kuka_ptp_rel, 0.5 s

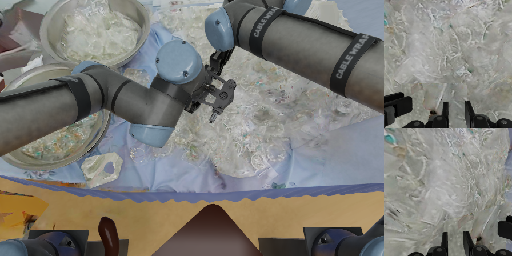R joints -54 -116 -88 -75 110 156, 515 -66 134, -31 20 -93, -78 50 37, 22. L joints -120 -102 -117 -28 90 90, 440 -24 133, 33 -20 -92, -80 47 -39, 22. Camera 65 17 766, 39 -1 -92, -1 -100 1

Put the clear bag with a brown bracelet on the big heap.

R: PTP_REL {A1 -2.63, A2 1.24, A3 -1.92, A4 1.34, A5 0.21, A6 1.53}
L: PTP_REL {A1 -0.75, A2 -2.51, A3 3.70, A4 -1.59, A5 -1.28, A6 3.07}
L: GRIP(22.1)
